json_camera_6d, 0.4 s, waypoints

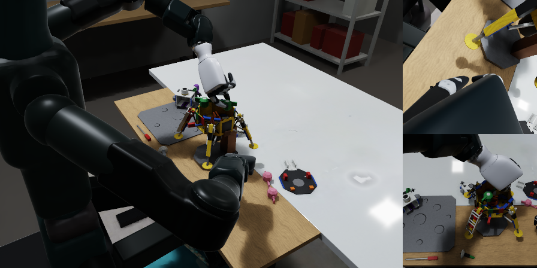R 70 117 975, -27 35 90, 51 -74 44, 3, tips -32 70 211, -23 93 204, -28 67 143, -46 80 131, -69 90 130. L 81 -93 1021, 49 74 46, -24 62 -75, 27, tips 7 70 218, 1 117 214, 16 74 153, 34 84 140, 58 94 142. Camera 747, -1 -81 -58
{"right": {"position": [0.070, 0.117, 0.975], "rotation": [-0.817, -0.577, -0.018, 0.512, -0.739, 0.438], "gripper": 0.003, "thumb": [-0.032, 0.070, 0.211], "index": [-0.023, 0.093, 0.204], "middle": [-0.028, 0.067, 0.143], "ring": [-0.046, 0.080, 0.131], "little": [-0.069, 0.090, 0.130]}, "left": {"position": [0.081, -0.093, 1.021], "rotation": [0.837, -0.257, -0.483, -0.241, 0.620, -0.747], "gripper": 0.027, "thumb": [0.007, 0.070, 0.218], "index": [0.001, 0.117, 0.214], "middle": [0.016, 0.074, 0.153], "ring": [0.034, 0.084, 0.140], "little": [0.058, 0.094, 0.142]}}

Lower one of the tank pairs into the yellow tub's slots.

{"right": {"position": [0.070, 0.117, 0.975], "rotation": [-0.816, -0.578, -0.018, 0.513, -0.739, 0.437], "gripper": 0.000, "thumb": [-0.032, 0.070, 0.211], "index": [-0.023, 0.093, 0.205], "middle": [-0.028, 0.067, 0.143], "ring": [-0.046, 0.080, 0.131], "little": [-0.069, 0.090, 0.130]}, "left": {"position": [0.082, -0.083, 1.027], "rotation": [0.831, -0.256, -0.493, -0.248, 0.623, -0.742], "gripper": 0.000, "thumb": [0.007, 0.070, 0.218], "index": [0.001, 0.117, 0.214], "middle": [0.016, 0.074, 0.153], "ring": [0.034, 0.084, 0.140], "little": [0.058, 0.094, 0.142]}}
